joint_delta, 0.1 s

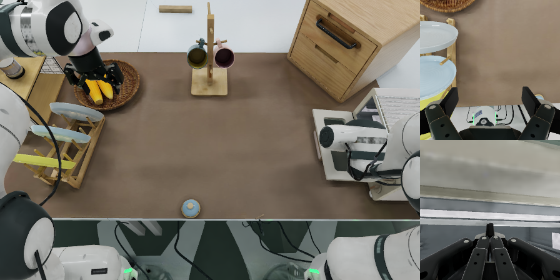R joints -16 3 5 -149 -94 122 -33, 439 -642 61, 16 -89 -43, 98 19 -3, 0. L joints 1 -11 -6 -108 -2 92 -1, 477 352 303, -8 -4 -100, -2 -100 4, 88. Camera -42 42 949, 48 -1 -88, -1 -100 1

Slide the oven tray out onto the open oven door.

R508492507496507473515501
